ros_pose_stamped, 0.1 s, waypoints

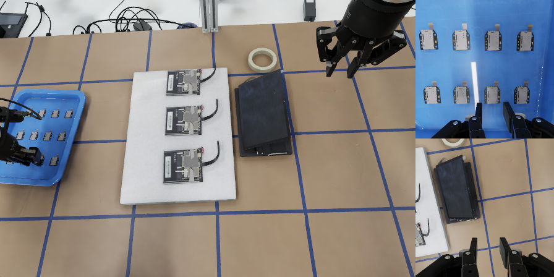R 512 -250 358, 0 -2 -100, -17 -99 2, 34. L 475 556 31, 0 -1 -100, -5 -100 1, 34. Camera 188 -11 778, 42 4 -91, -2 -100 -5
right_pose: {position: {x: 0.5122, y: -0.2501, z: 0.3585}, orientation: {x: 0.996, y: -0.085, z: 0.003, w: 0.011}}
right_gripper: {position: 0.0343}
left_pose: {position: {x: 0.4753, y: 0.5559, z: 0.0306}, orientation: {x: 1.000, y: -0.023, z: -0.001, w: 0.004}}
left_gripper: {position: 0.0338}

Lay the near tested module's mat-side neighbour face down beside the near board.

right_gripper: {position: 0.0344}
left_pose: {position: {x: 0.4745, y: 0.5552, z: 0.0191}, orientation: {x: 1.000, y: -0.029, z: 0.001, w: 0.002}}
left_gripper: {position: 0.0344}
